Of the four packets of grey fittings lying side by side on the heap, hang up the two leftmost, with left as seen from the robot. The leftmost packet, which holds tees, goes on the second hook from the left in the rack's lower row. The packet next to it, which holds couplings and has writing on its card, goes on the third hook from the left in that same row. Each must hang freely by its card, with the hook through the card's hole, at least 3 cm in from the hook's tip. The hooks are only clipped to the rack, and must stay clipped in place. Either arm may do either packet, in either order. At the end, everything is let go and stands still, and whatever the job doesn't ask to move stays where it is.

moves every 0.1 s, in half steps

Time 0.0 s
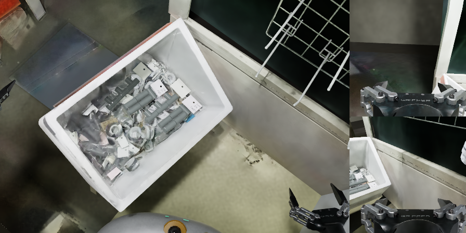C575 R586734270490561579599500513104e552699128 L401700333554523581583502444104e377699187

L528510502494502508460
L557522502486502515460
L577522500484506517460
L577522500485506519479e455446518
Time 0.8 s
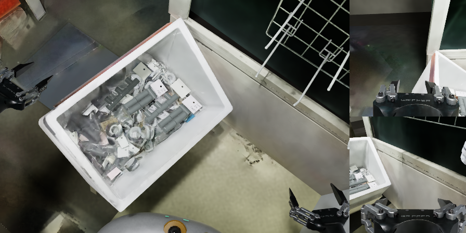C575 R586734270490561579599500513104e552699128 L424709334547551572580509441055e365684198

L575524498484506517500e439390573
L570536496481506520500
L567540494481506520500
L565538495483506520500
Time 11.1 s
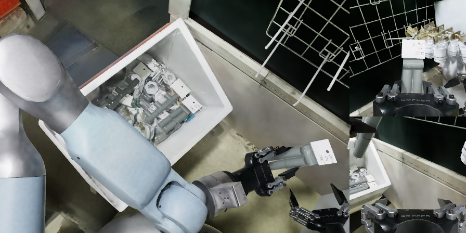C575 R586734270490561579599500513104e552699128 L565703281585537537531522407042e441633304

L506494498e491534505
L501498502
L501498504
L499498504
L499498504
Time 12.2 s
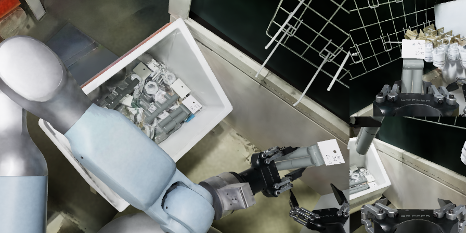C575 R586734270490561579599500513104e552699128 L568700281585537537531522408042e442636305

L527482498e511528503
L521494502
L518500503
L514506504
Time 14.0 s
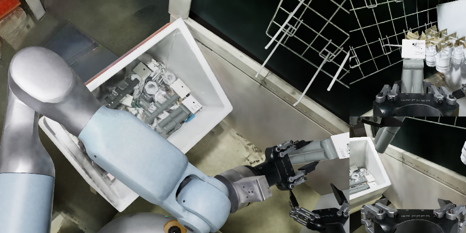C575 R586734270490561579599500513104e552699128 L575702284585536538532522408042e443651306

L507512504499496496490
L510508505500496494490e506536498
L507510502e503534497
L507510504498496494490
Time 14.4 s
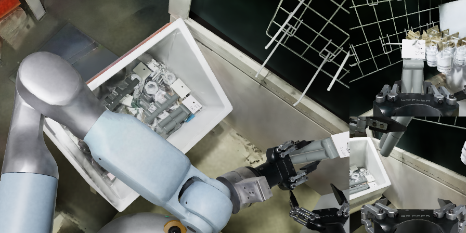C575 R586734270490561579599500513104e552699128 L577704285586533540535521409042e444656305

L511504507502494491490
L509510503500496494490
L511508503500496494490
L512506507500496492490
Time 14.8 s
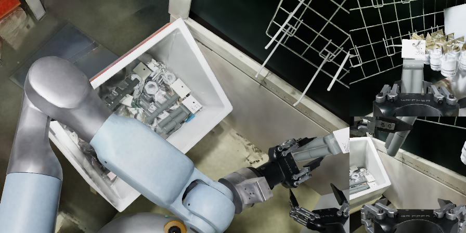C575 R586734270490561579599500513104e552699128 L579704287586527543539519410042e446660305

L511508503500496492490
L510510505500496494490
L511508503500496492490
L510506505500494492490
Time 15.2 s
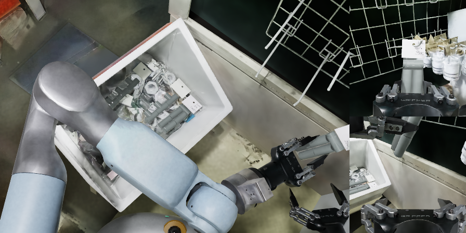C575 R586734270490561579599500513104e552699128 L581705288586523546543517411042e448663304

L509510503500494494490e520502498
L512508505500496494490e522500497
L510504505502498493490
L509504508502496493490
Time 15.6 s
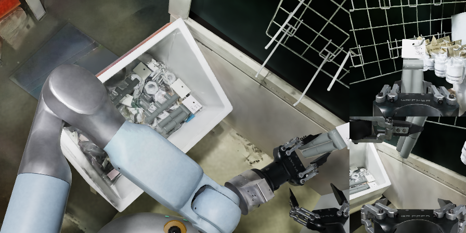C575 R586734270490561579599500513104e552699128 L583706290585517549547515413042e451665303

L510508505500494492490
L512506505500496492490
L512508505500496494490e520506496
L511506507500496494490e520504496
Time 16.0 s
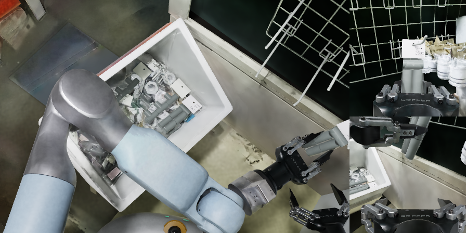C575 R586734270490561579599500513104e552699128 L586707291585513552551513415042e454668302

L510504505501496496490
L505504503
L503502497
hold
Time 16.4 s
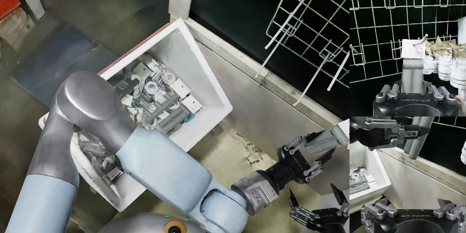C575 R586734270490561579599500513104e552699128 L587708292584511553552512416042e456669302

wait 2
L499500496499502498525
L499500496499502498525
L494498495500502500522
L491494492500504500508
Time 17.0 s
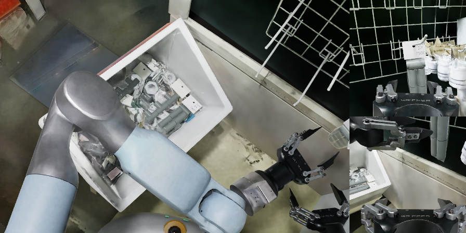C575 R586734270490561579599500513104e552699128 L586707291584511552551512415065e455668302

L480486489500508500500
L471478486500512500500
L462468484500514500500
L457462482500516500500
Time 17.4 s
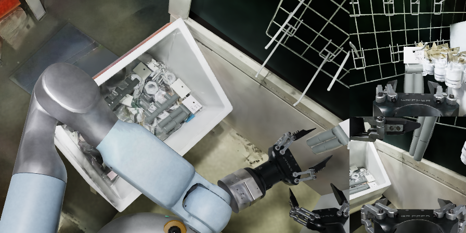C575 R586734270490561579599500513104e552699128 L580703289588511545544512411066e447664304

L473476487500512500500
L490490495
hold
hold
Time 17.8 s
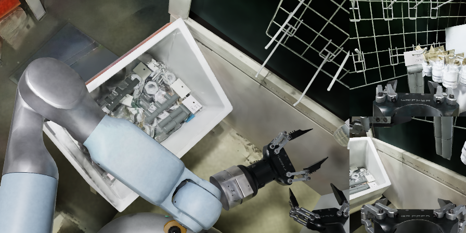C575 R586734270490561579599500513104e552699128 L578701288590511542541512410066e441660305

L474512510496496507487
L450526521494492514487
L439528527493490517491
L460516514495494510500
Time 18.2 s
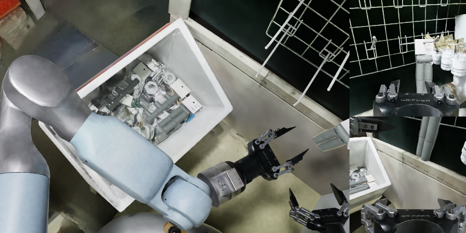C575 R586734270490561579599500513104e552699128 L569705292586521546545512411054e435658305

L461514516497496509500
L448524522494494514500
L438530529493490517500
L464516513495494510500
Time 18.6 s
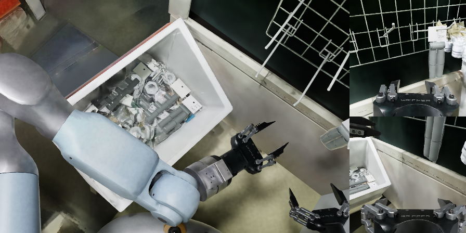C575 R586734270490561579599500513104e552699128 L560710296582531549548512413054e429655304

L463516515495496512500
L448524522494494516500
L438524529494490516500
L463516515495494510500
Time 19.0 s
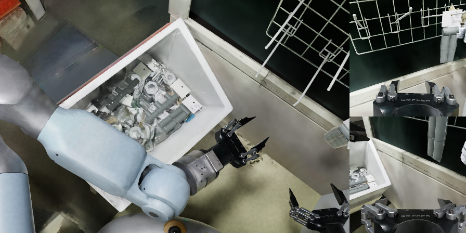C575 R586734270490561579599500513104e552699128 L549715300575542552551513415054e421651303

L461516516495494510500
L448524522494492514500
L440526529493492519500
L463516517495496512500
